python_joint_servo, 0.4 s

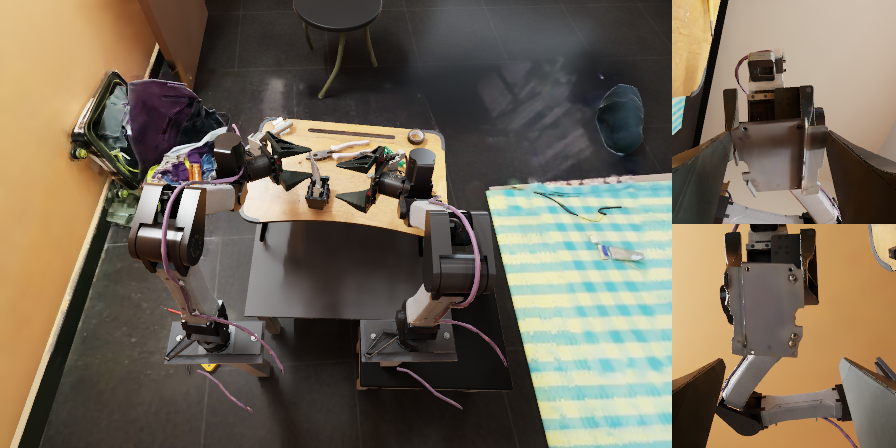R joints -1 92 39 32 -65 90, 335 -68 182, 42 89 -15, -35 1 -94, 87. L joints -7 104 50 40 55 -95, 392 20 178, 45 -88 -14, 31 1 95, 70. Camera -153 -33 892, 46 -2 -89, -1 -100 2
right.servo_j([-0.024, 1.607, 0.680, 0.567, -1.130, 1.571])
right.gripper.move(0.087)
left.servo_j([-0.125, 1.819, 0.869, 0.700, 0.957, -1.652])
left.gripper.move(0.070)

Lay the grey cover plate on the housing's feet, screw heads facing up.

right.servo_j([-0.015, 1.610, 0.692, 0.563, -1.123, 1.575])
left.servo_j([-0.135, 1.847, 0.852, 0.693, 0.969, -1.647])
left.gripper.move(0.030)
